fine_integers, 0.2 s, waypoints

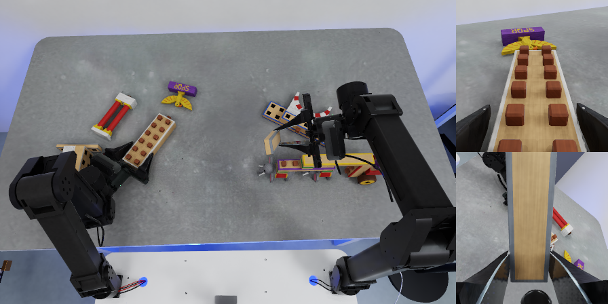R 314 -131 239, 1 94 -35, 81 20 55, 31. L 379 261 27, 84 -50 -19, -51 -86 0, 76. Camera 5 -8 847, 41 0 -91, -1 -100 0
31438,-13108,23904,-10183,-19820,-13785,3105,37910,26120,2748,21141,-5785,17434,7642

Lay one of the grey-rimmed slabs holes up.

31439,-13119,23879,-10194,-19832,-13773,0,35060,27757,3331,21097,-5810,17387,7712
